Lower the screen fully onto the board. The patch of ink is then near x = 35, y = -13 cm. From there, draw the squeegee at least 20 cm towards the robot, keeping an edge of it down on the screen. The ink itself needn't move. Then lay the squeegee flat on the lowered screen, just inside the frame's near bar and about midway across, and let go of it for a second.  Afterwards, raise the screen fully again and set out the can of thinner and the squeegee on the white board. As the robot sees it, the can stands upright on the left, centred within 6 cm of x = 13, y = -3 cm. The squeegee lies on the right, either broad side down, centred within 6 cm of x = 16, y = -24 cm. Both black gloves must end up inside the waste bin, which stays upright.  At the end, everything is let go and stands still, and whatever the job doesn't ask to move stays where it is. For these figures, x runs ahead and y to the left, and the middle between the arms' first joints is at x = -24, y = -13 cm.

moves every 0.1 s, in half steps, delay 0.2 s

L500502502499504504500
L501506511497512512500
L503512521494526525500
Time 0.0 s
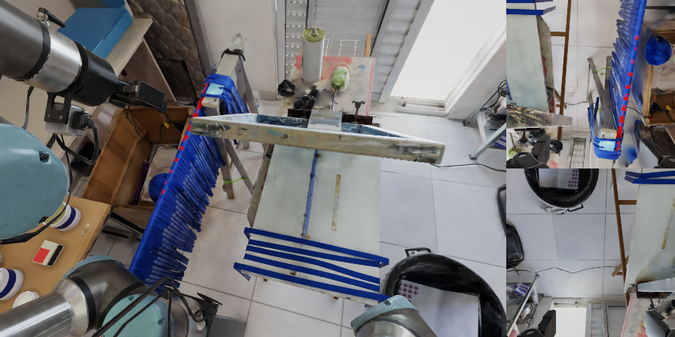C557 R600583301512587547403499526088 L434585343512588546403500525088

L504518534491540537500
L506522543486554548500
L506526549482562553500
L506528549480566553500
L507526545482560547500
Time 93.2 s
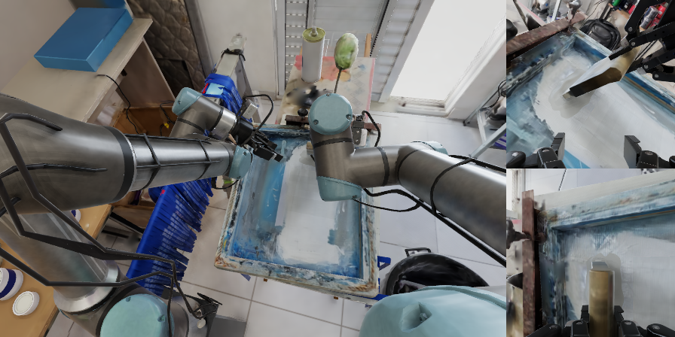C557 R529661363510591541477542412024 L496663364571570492524465410062

hold
hold
hold
hold
hold
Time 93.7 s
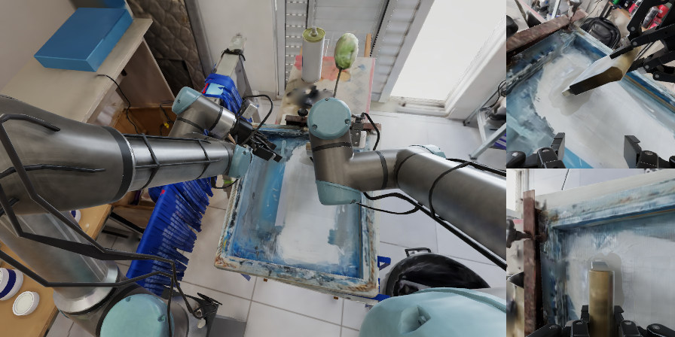C557 R529661363511590542477543413024 L496664363571570491525464410062

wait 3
R500502498
R499504496
R499506496500500498490
R498508493
R498508493
R498510493502498499490
R500510494
R499510496
R499510496
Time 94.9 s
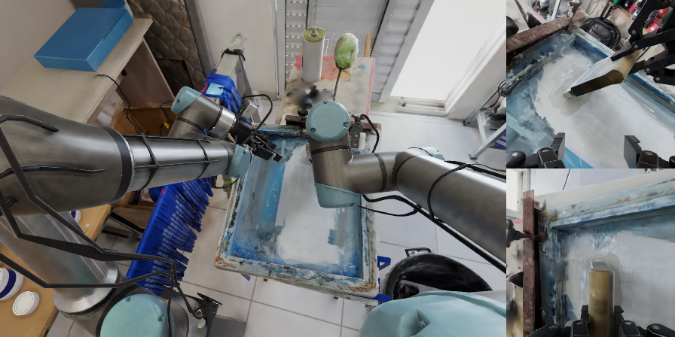C557 R528662362511590543478544413024 L495663364571570491525464410062

R499510496
R497510495500498498490
R497510495
R497510495
R498512493
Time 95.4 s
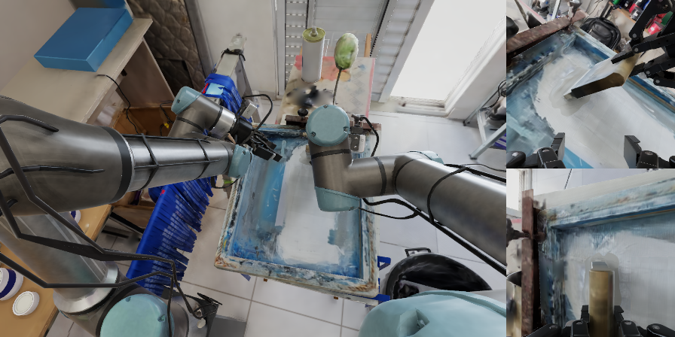C557 R528663361511589544479545413024 L495663364571570491525464410062

R500512494
R500512494
R499510496
R499508498
R499506498
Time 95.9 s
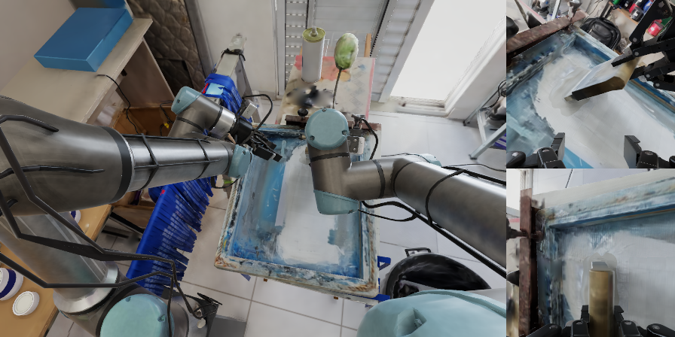C557 R528663360512589544480546413024 L495663364571570491525464410062

R499506498
R500506498
R500506498
R500506498
R500506498
R500506498
R500506498
R500506498
R500506498
R499506498
R495506488 L499500498500500502482
R489506477 L497498497499498504482
R486506466 L495498497499496506482
R482506456 L493494496498496508490
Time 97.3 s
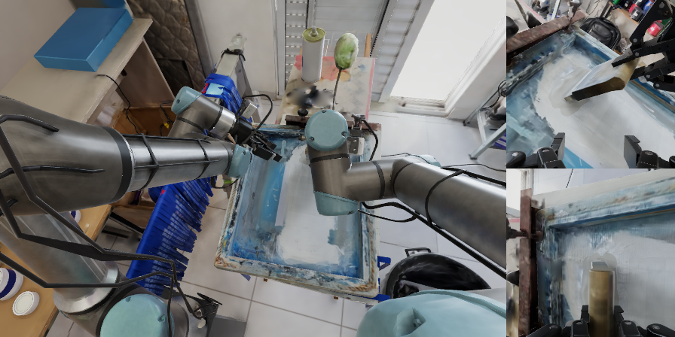C557 R528664360512589544480546414024 L495663364570570491525464410062

R483502454 L493494496498494508500
R481500454 L493494496498494508500
R481500454 L493494496499494506500
R480500456 L492494498499494506500
R481500454 L485490494499494506500
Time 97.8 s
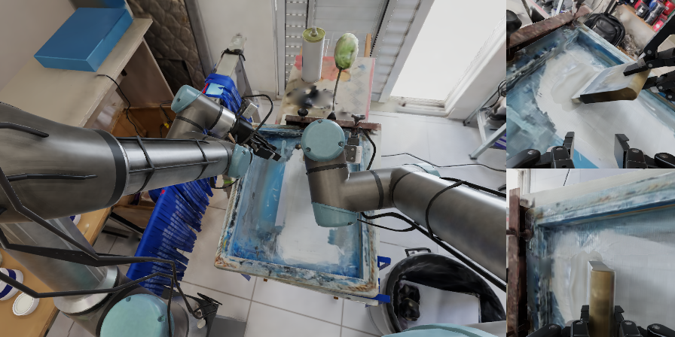C557 R525664354512589544480545413025 L494663363568573492528464411044

R483500454 L480486491499494506500
R483500454 L472482487498494508500
R483500454 L469480486496494507500
R481500454 L465478485496494507500
R481500454 L465478485497494505500
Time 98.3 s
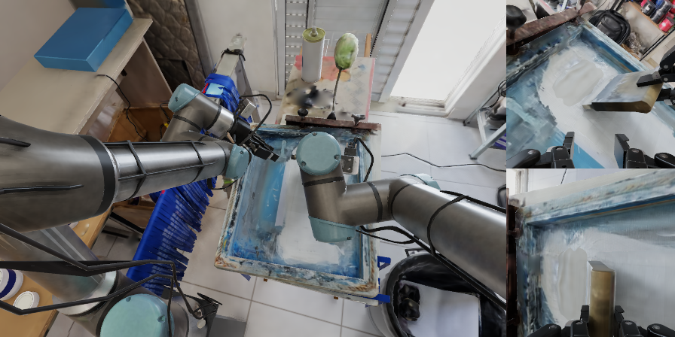C557 R523665347512589544480545413025 L492662362566575493532464413044

R481500454 L465478485499494506500
R482500456 L467480485499494506500
R483500454 L467480483499494506500
R483500454 L466482481498494508500
R481500454 L466482479498494508500
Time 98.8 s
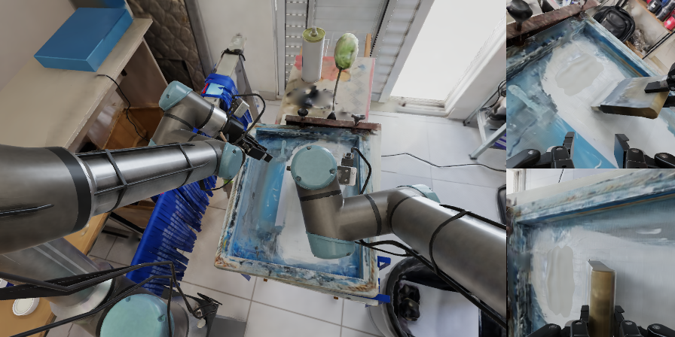C557 R520665341512589544480545413025 L487659359564577494536463414044

R481500454 L466482479498494508500
R481500454 L466482479498494508500
R481500454 L467482477497494505500
R481500454 L467484477497494505500
R483500454 L469484478497494505500
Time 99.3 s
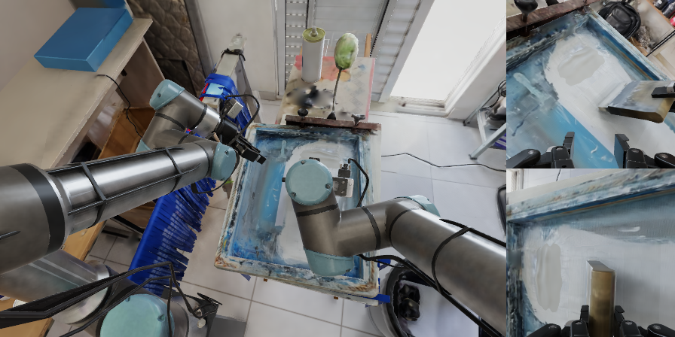C557 R517665334512589544480545413025 L482656356561579494540464416044

R483500454 L471486474499494506500
R483500454 L474488473498494508500
R481500454 L475490469498492508500
R481500454 L475492467498492508500
R481500454 L478492465498494508500
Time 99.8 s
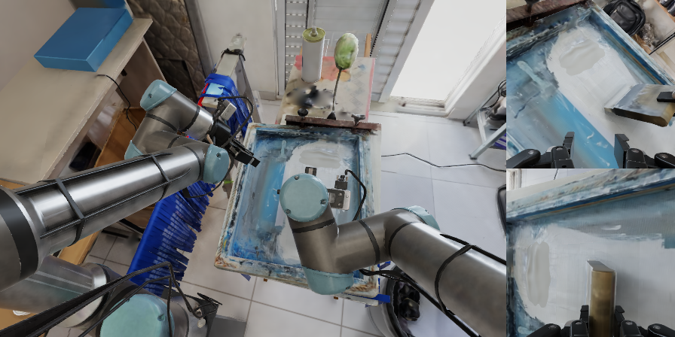C557 R514665327512589544480545413025 L478654353558581495544463418044

R481500454 L478492464499494506500
R481500454 L478492464497494505500
R483500454 L480492464497494505500
R483500454 L483496463497494505500
R483500454 L485498463498494508500
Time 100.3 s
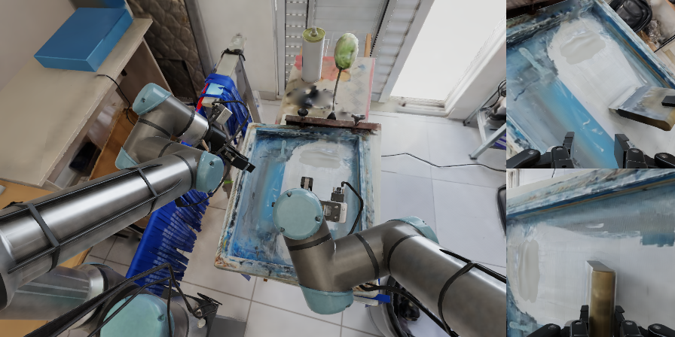C557 R511665320512589544480545413026 L474653347556583496548464420044

R483500454 L487500462498494508500
R483500454 L489502460498494508500
R481500454 L490502458498494508500
R481500454 L490502458499494506500
R481500454 L490502458499494506500
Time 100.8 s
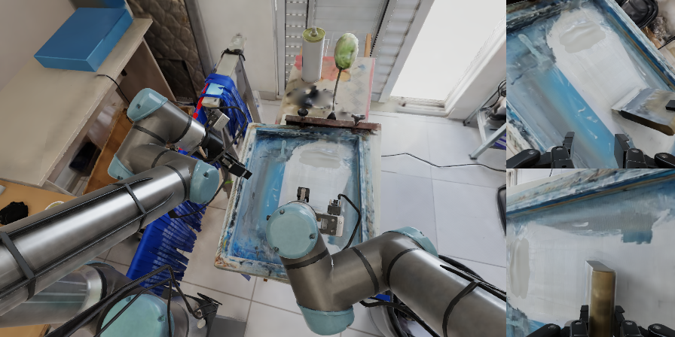C557 R509665313512589544480545413026 L472653342553585496552464422044

R483500454 L491502461499494506500
R483500454 L491502461497494505500
R483500454 L491504461496494507500
R483500454 L492504459496494507500
R483500454498500500490 L492504459496494507500
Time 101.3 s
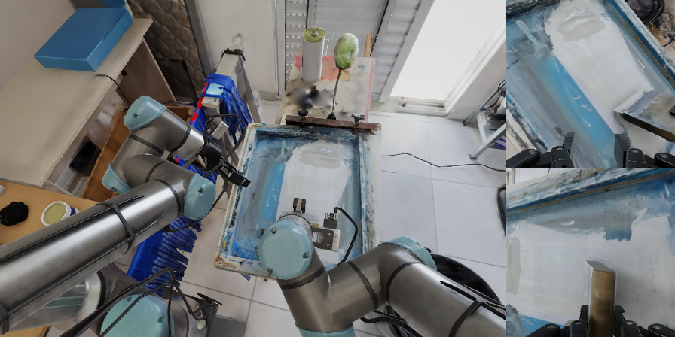C557 R506665307512589544480545413026 L471654336550587497555465424044

R481500454 L492504459498494508500
R481500454 L492504459498494508500
R483500454 L494504459498494508500
R486490466483500504490 L493504461495488511500
R492480475467500508490 L493504461494484517500
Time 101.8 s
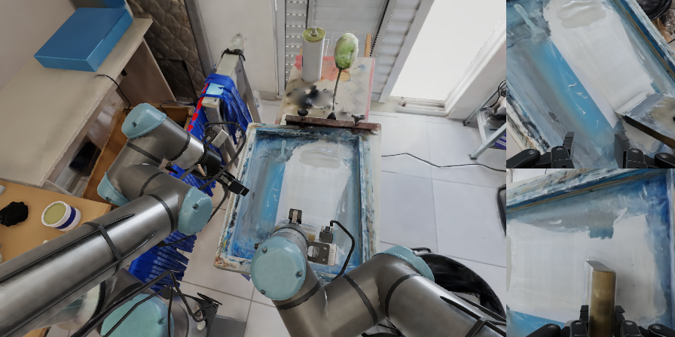C557 R503665300512589543480545413026 L470654329547588496559466427044

R495472488451500512490 L491504461491480520500
R500468500443500514490 L491504461490478524500
R504468509438500515490 L491504461489478526500
R506470518438500517490 L491504461489478526500
R506472524438502517490 L491504461489478526500
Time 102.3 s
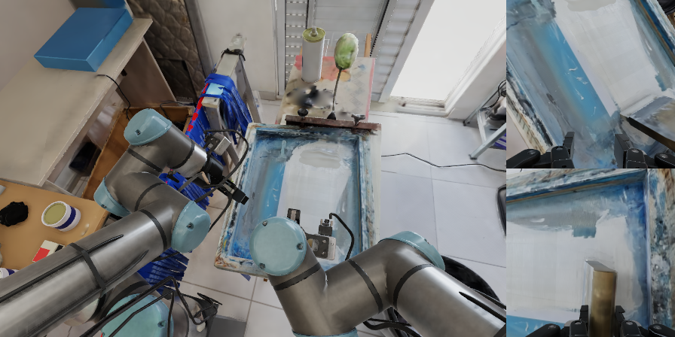C557 R502662297508596527479528406026 L469655323539592496568469433044

R508474527435502519490 L491504461489476526500
R507482529435502519490 L493502461489476526500
R509488529435502519490 L493502461489476526500
R509496529435500519490 L495502462489476526500
R509500529436500517490 L495502462489476526500
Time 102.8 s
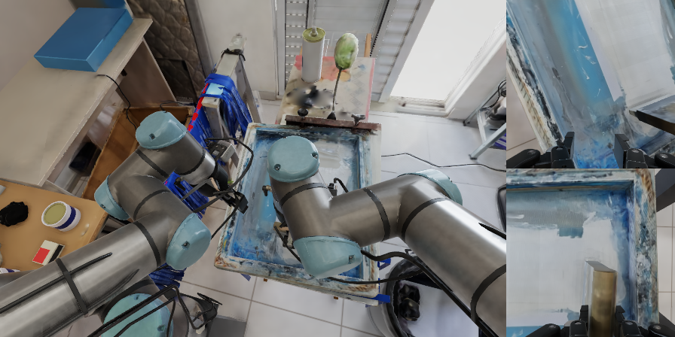C557 R502659300500600494478494403026 L467656317526596494579475444044

R507504529436500517490 L499504463489476526500
R508504527436500517490 L501504463489476526500
R506512524434502516490 L503504464490476524500
R505518520433502518490 L505504462490476524500
R506526518433502518490 L507506463489476526500
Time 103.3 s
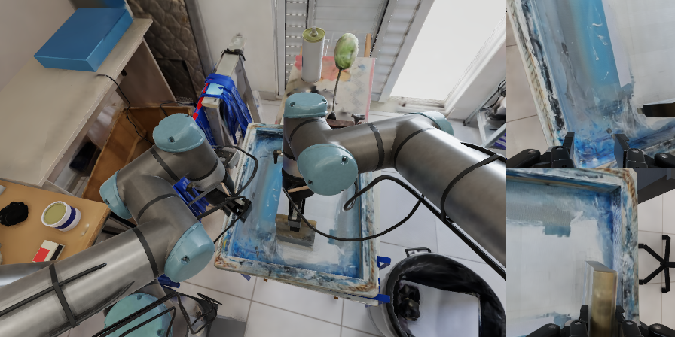C557 R503659304491592461480460411026 L466657311513599490588484456044

R504528516435502519490 L511506464489476526500
R503534511436502517490 L513508464489478526500
R502538509436504515490 L517510465489478526500
R502542507439504513520 L520510468493482521500
R502544507444506510520 L522510469494488515500
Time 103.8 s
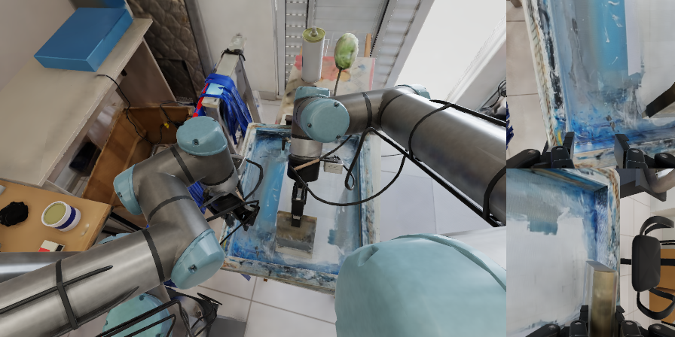C557 R504662306483572433484431430026 L467659305501599485595494468044

R503534505459504508520 L520508476498492510500
R503534511472504505520 L522508479499496504500
R506534516485502502520 L524510479
R506530518491502502505 L521508483
R507532520 L523512481
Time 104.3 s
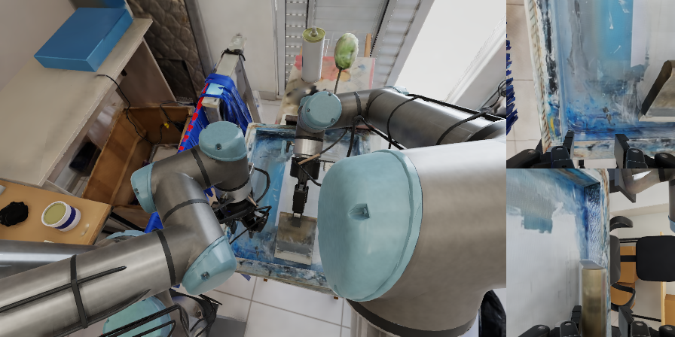C557 R504668307479552417487415450043 L470660301495598482597500474044

R507534522 L527512482
R507528520 L525510484
R507532522 L527512484
R508534525 L529512485
R507528522 L526510486
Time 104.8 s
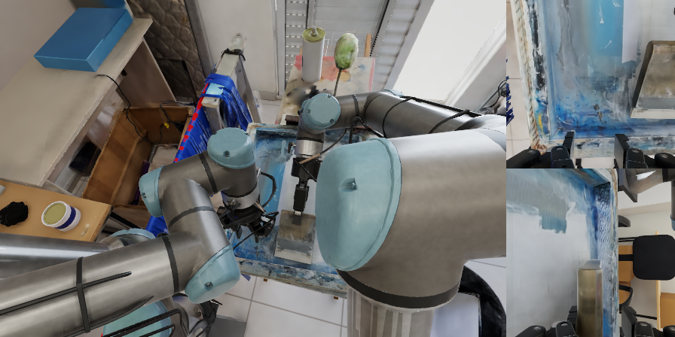C557 R505673310478550416487413452046 L474662298495598482597500475044

R508532525 L528512487
R508534525 L531512485
R507530522 L526512488
R510522527 L528512487
R510512534 L530512487
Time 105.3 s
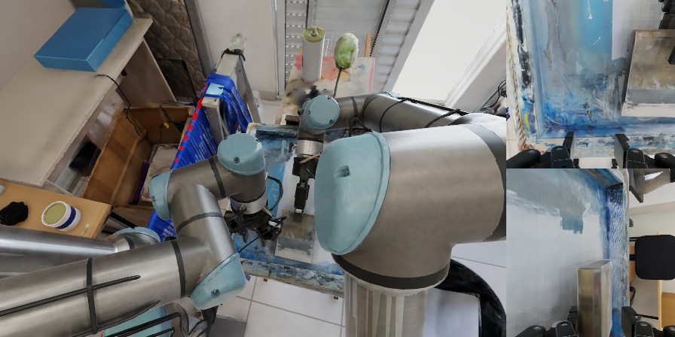C557 R506677313478549416487413452046 L478663296495598482597500475044

R512504540 L533514486
R513500545 L535514484
R515498547 L537514485
R515498547 L535514484
R512500536 L528512488
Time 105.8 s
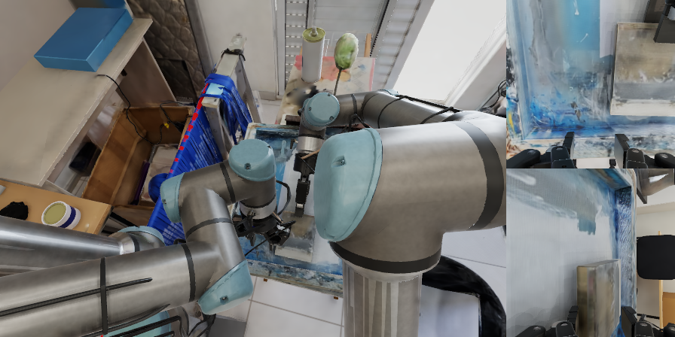C557 R507679318478550416487413452046 L482665294495598482597500475044

R509492529 L528510488
R507484522 L525510490
R506478518 L526508488
R506476518 L525508490
R506476516 L525508490
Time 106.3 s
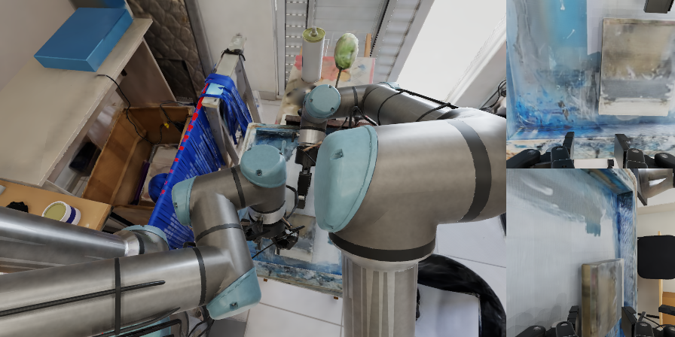C557 R509678323478550416487413452046 L487667292495598482597501475044

R507478514 L525506492
R505480514 L523506491
R505480512 L520504493
R503482511 L520504493
R504484509 L518504494
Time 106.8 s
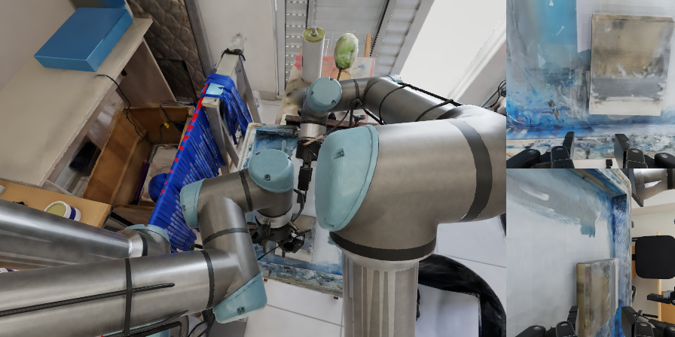C557 R509674325478549416487413452046 L490669291495598482597501475044

R504484509 L516504494
R504486509 L516502496
R504488507 L514502495
R504488507 L513502497
R504490507 L513502497
